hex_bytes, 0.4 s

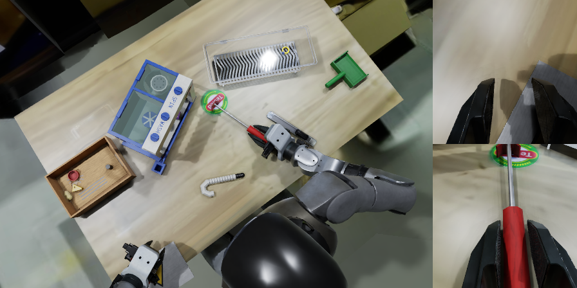R 102 822 166, -74 41 53, 58 -1 81, 22. L -148 805 -132, 30 79 54, 87 0 -49, 31. Camera 835, 0 99 16, 100 0 0

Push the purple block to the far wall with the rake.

8C87E97B77F97FA7EFFFF8008008008008008009B8
